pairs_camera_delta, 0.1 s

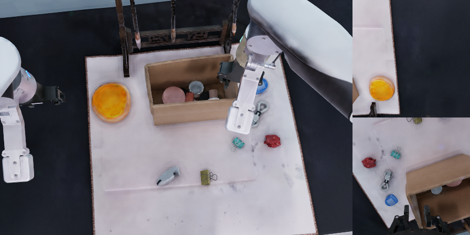R 123 -69 911, -8 30 95, -97 -23 -1, 27. L -263 -33 867, -1 13 99, -100 9 -3, 44. Camera 999, 0 -35 -94

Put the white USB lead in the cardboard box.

R: position x=+37 y=+3 z=+2 rotation rx=-0.9 ry=+2.9 rz=+4.5 grip=+1 | L: position x=+0 y=+0 z=+0 grip=-1
